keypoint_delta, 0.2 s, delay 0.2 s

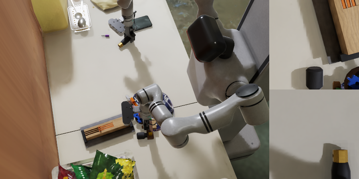R -33 1367 1011, 1 100 4, -71 -2 70, 43. L 50 1340 496, 1 100 1, -9 -1 100, 16. Camera 1385, 0 89 45, 100 0 0

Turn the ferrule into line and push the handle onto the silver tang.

R501501500469499530530500469 L500500500
